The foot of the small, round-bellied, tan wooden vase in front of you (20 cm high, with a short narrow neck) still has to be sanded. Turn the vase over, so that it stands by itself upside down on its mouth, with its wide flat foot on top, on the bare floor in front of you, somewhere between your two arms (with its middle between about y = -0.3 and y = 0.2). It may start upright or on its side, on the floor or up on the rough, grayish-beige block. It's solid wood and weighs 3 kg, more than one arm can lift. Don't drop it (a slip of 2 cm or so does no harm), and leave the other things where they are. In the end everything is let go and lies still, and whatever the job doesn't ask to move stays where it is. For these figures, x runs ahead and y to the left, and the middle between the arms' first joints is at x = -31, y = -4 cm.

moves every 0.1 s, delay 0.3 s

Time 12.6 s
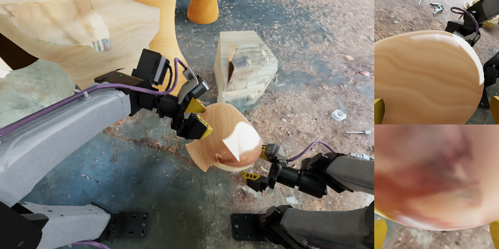C562 R550630284419537546555517582093 L514591304591540488508454411093

R498493520502496502500 L497510511487498496500
R497494519502495502500 L497512511488499497500
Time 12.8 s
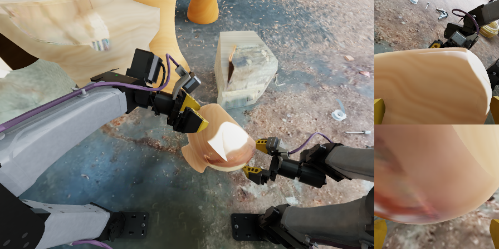C562 R550630289417535543551517585093 L512592308592538491513449415093

R498495519502497503500 L497511510488499498500
R500495516502499502500 L499508505489500498500
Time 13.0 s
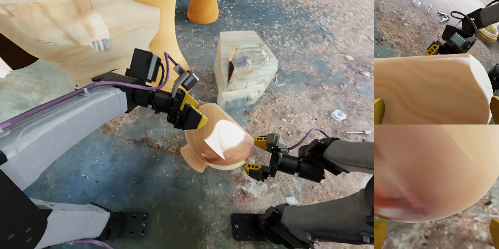C562 R550629291415534540548518586093 L511592310593536492514446417093

R500494515503499502500 L500507504490501499500
R498494515503499501500 L501508503490501499500
